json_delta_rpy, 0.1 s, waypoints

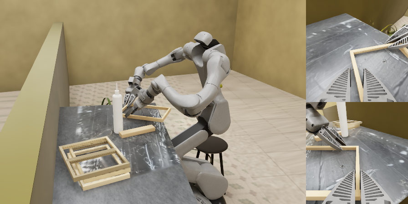R 413 -323 20, 52 69 -50, 80 -60 0, 13. L 445 -149 24, 42 -55 -72, -79 -62 1, 37. Camera 914 1629 780, -32 -88 -34, -94 34 0

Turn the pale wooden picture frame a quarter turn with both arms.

{"right": {"position": {"x": 0.1, "y": -0.4, "z": 0.1}, "rotation": {"roll": -0.3, "pitch": 0.1, "yaw": -0.6}, "grip": 0.00}, "left": {"position": {"x": 0.9, "y": 0.9, "z": -3.7}, "rotation": {"roll": 0.0, "pitch": -0.3, "yaw": 0.9}}}
